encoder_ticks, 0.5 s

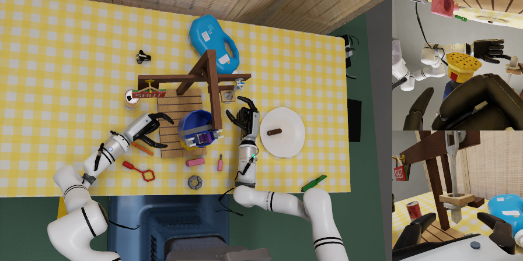R joints 60 -115 18 -70 -18 83 40, 526 -107 143, 67 74 6, 74 -66 -15, 60, tips -6 60 135, -6 139 142, -14 89 85, -32 88 81, -51 93 79. L joints -57 -97 34 -44 77 76 -105, 424 123 150, -27 -96 11, 94 -29 -17, 71, tips 13 52 135, 14 140 143, 20 86 84, 37 87 77, 56 94 73. Camera 347 258 1032, 10 -25 -96, -1 -97 25
2726,744,2257,1249,1838,2990,2501,60,-6,60,135,-6,139,142,-14,89,85,-32,88,81,-51,93,79,1405,941,2429,1547,2926,2914,848,71,13,52,135,14,140,143,20,86,84,37,87,77,56,94,73

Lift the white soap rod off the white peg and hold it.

2739,741,2248,1259,1851,2994,2515,67,-6,61,135,-6,138,142,-14,89,85,-32,88,81,-51,93,79,1405,941,2429,1547,2926,2914,848,77,13,52,135,14,139,143,20,86,84,37,87,77,56,94,73
